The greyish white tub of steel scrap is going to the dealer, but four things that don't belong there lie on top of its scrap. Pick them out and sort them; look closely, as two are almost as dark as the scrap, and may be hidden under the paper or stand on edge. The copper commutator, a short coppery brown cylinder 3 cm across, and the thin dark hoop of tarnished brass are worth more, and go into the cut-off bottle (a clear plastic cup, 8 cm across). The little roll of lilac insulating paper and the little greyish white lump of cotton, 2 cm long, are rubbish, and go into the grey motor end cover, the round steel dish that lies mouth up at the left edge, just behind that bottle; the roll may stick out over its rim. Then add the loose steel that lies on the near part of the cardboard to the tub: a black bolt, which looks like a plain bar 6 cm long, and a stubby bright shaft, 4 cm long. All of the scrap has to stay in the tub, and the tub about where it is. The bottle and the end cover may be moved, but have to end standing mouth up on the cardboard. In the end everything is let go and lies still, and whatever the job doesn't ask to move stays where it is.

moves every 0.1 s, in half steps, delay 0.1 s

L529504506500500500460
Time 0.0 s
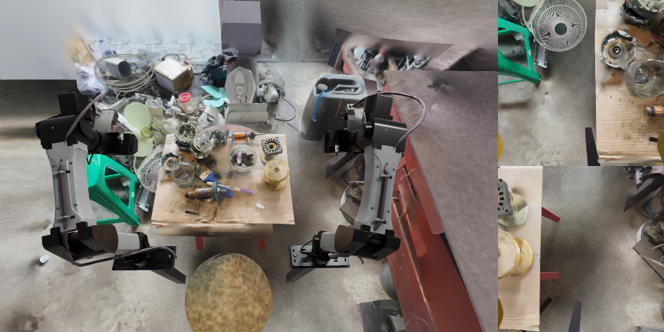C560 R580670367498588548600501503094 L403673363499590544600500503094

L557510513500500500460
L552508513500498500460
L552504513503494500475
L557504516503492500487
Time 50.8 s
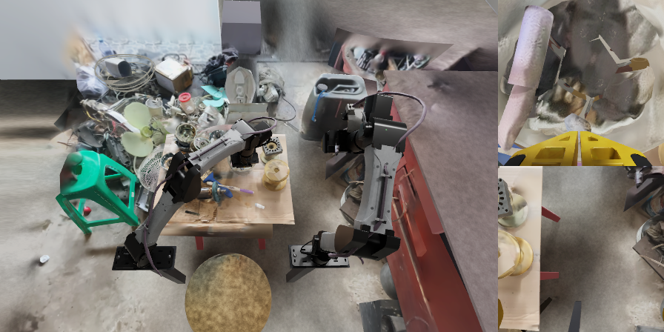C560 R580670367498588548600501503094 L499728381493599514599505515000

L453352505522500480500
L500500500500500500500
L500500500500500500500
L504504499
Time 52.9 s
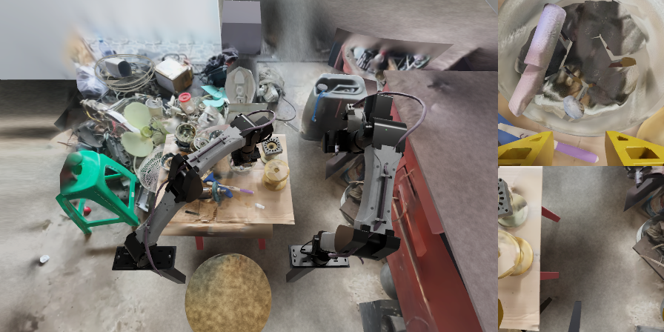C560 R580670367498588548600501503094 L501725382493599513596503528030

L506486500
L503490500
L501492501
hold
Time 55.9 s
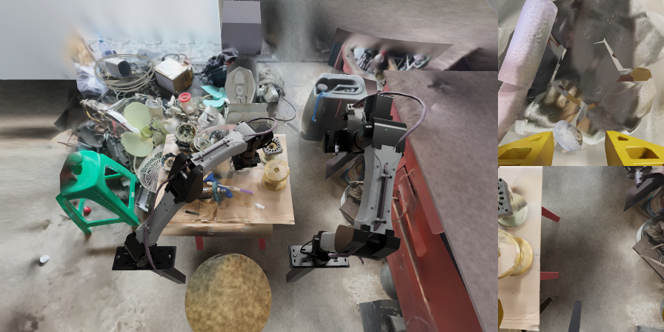C560 R580670367498588548600501503094 L501735382491599513596505528027

L490520498496498501495
L490518495
L492514494
L493514495
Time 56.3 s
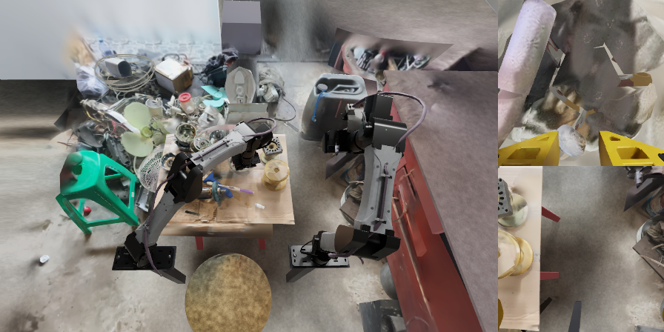C560 R580670367498588548600501503094 L501736382492599513596504528022

L493514495494500503478
L494512497496500501478
L499508499497500500492
L500508497499500501492
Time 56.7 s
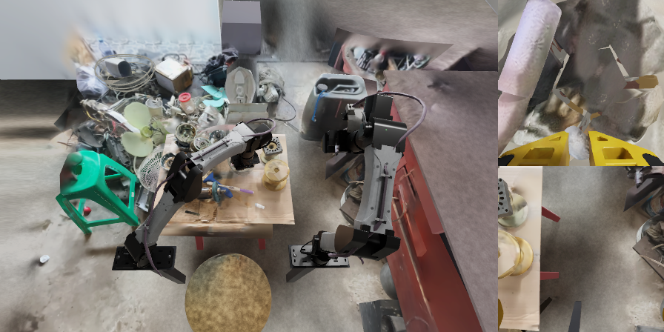C560 R580670367498588548600501503094 L500736382491599512596505529010

L499508499499500501492
L499506499
L499506499
L499506499
L499506499
L500506500
L499506499
L499506499
L499506499
L499506499
L499506499
L499506499
L499506499
L499506499
L497508497499500501508
L499510499
L497510497
L497508497
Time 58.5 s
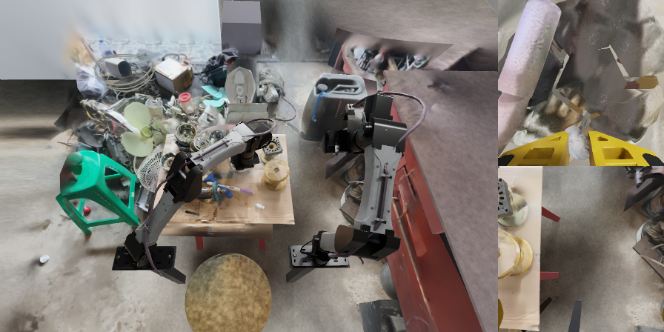C560 R580670367498588548600501503094 L500736382491599512596505529010

L497508497
L497508497
L497508497
L497508497
L497508497
L497508497
L497508497
L497508497
L497508497
L497508497
L497508497
L503500506500500500500
L509490513501500499500
L513488520
L514488525
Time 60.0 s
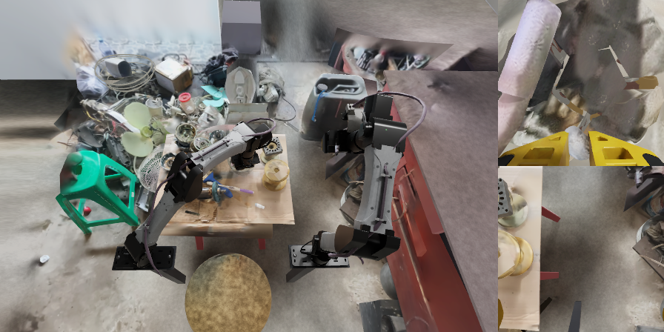C560 R580670367498588548600501503094 L500736382490599511596506529010

L516490526504500496500
L514494525504502496500
L512496522
L509498519503502497500
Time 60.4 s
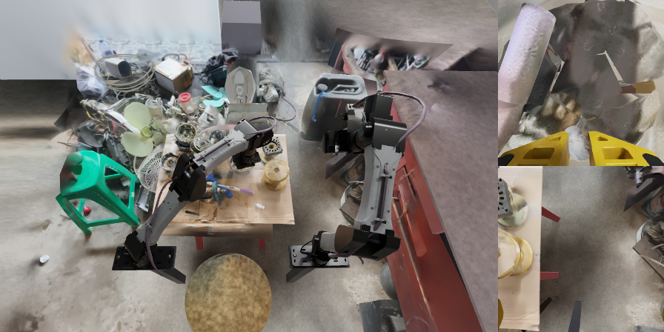C560 R580670367498588548600501503094 L501736383490599509596507529010

L508498517
L508498517
L506498516506500497500
L506498516506500497500
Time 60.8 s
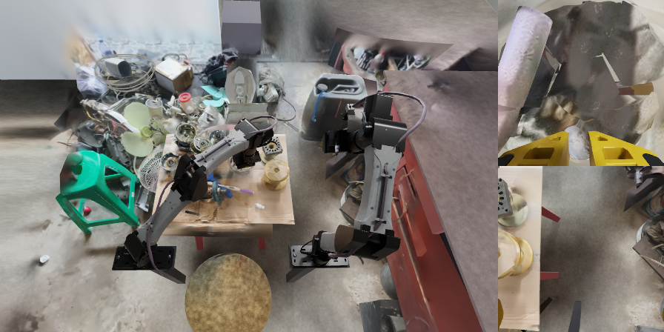C560 R580670367498588548600501503094 L501737383489599508596508528010

L506498516506500497500
L506498516506500497500
L504498513
L504498510
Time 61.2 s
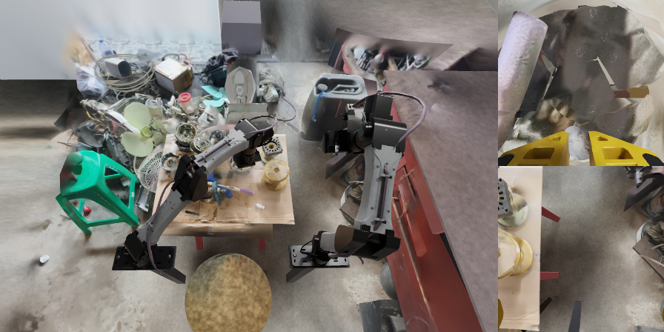C560 R580670367498588548600501503094 L502737384490599509596507529010

L502498509
L501498507
L498498504
hold
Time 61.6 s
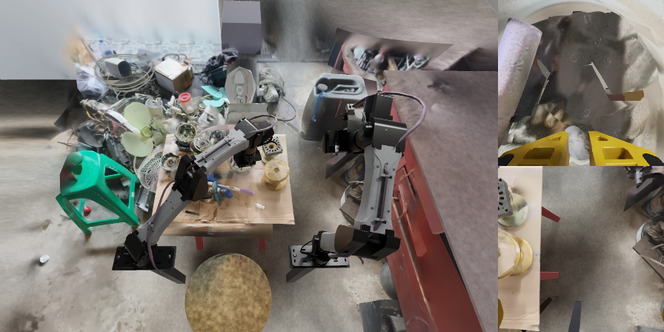C560 R580670367498588548600501503094 L502737385491599510596506529010

hold
hold
hold
hold
hold
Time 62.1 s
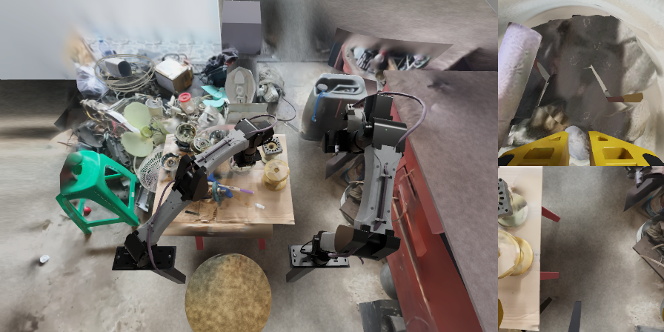C560 R580670367498588548600501503094 L502737385490599510596506529010

L500492500
L501486499503500497500
L503476500
L500464494503502494500
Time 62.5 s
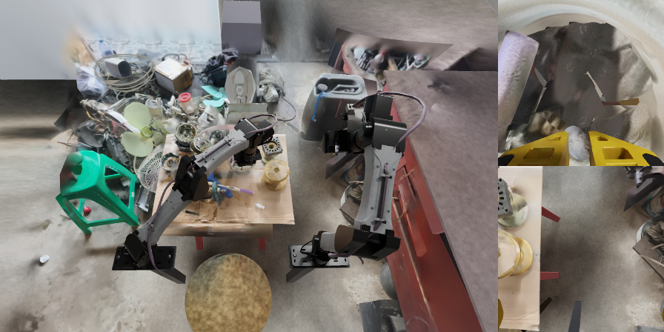C560 R580670367498588548600501503094 L502737387491599512596505529010

L504444496506502492500
L504428496509502489500
L500396492514504482500
L495366488520506474500
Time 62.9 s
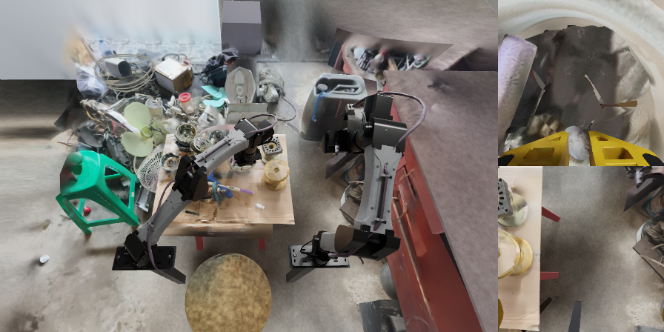C560 R580670367498588548600501503094 L502736387491599513596505528010

L481334485527508465500
L482354486521508470500
L471358480520510468500
L456396481511510479500
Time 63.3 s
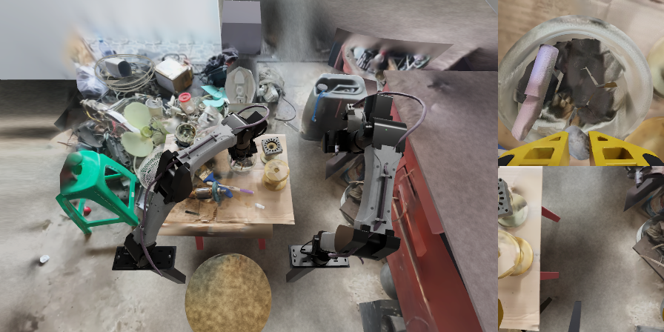C560 R580670367498588548600501503094 L500719388506596527596487526010

L432416473502510487500
L433420480502508490500
L430436482500508492500
L426448481500510494500
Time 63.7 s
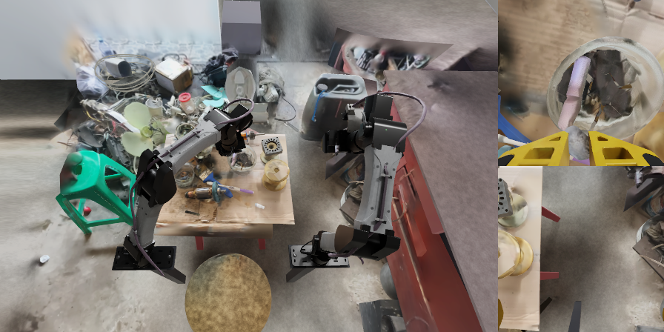C560 R580670367498588548600501503094 L488714388506596526596487525010

L427458479499510496500
L426458484499510496500
L426458484499510496500
L429460484500510494500
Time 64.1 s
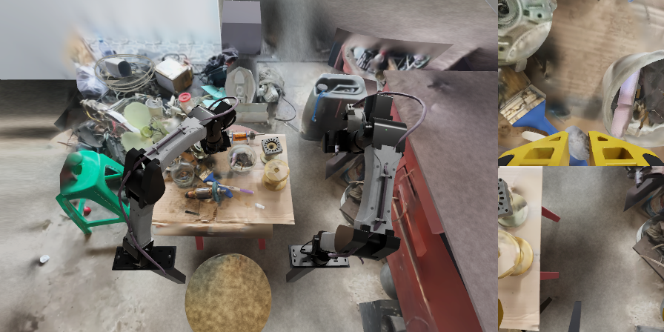C560 R580670367498588548600501503094 L471715388502598521597493524010

L427460482502510496500
L427462482502510496500
L431462484502510496500
L428464487502510496500
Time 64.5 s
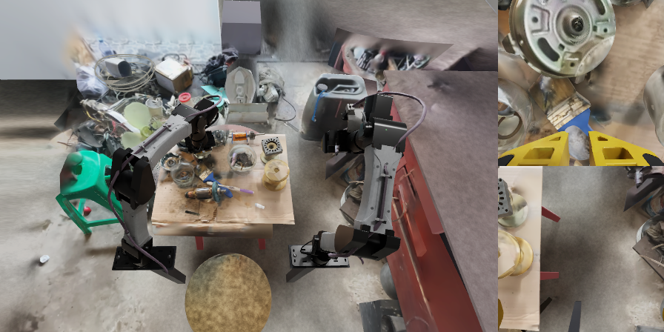C560 R580670367498588548600501503094 L459715388499598518597496524010

L427466485500510497500
L430468485501510499500
L431472487503510497500
L431476489503510497500
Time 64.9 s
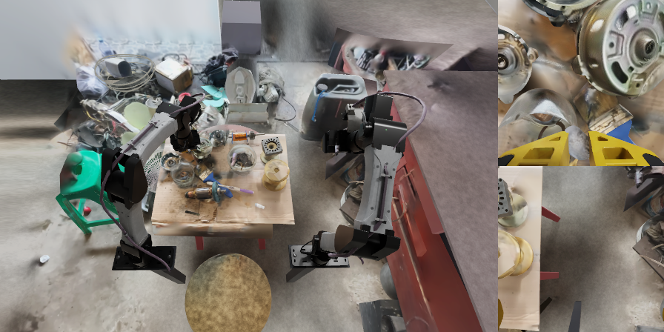C560 R580670367498588548600501503094 L445717389496599515597500523010

L432476494503510497500
L438480503506508495500
L449484506507510493500
L459486505506508492500
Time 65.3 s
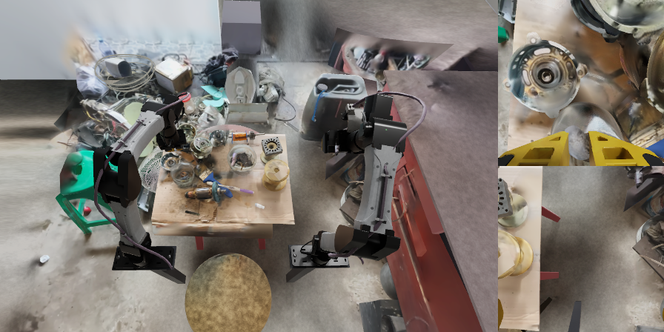C560 R580670367498588548600501503094 L432719392494599514597502523010

L470486503506508492500
L487486498506508492500
L493490495503508492500
L497490494502508493500
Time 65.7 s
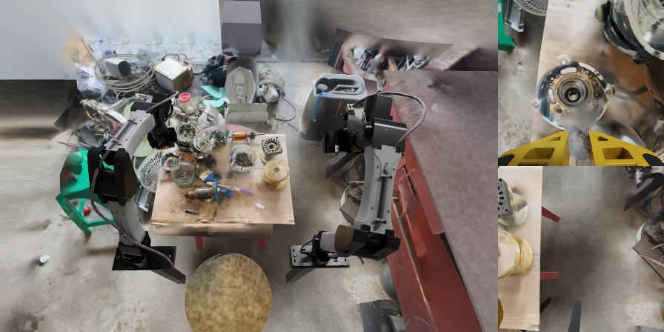C560 R580670367498588548600501503094 L425719394495599515598502522010

L494492497502506493500
L496494498502504493500
L499496499502504493500
L501494499503504492500
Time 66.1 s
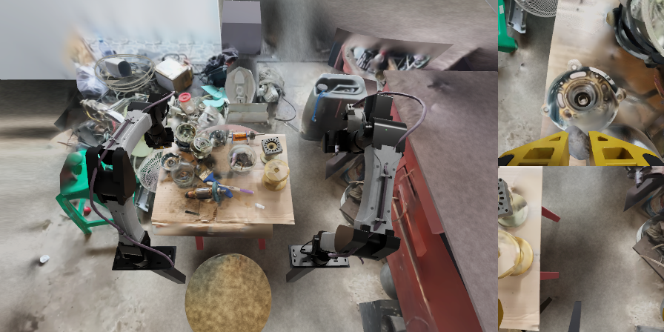C560 R580670367498588548600501503094 L422720395495599515598502521010

L501492499503504492500
L501492499502504490500
L506494495500504492500
L512490495502504493500
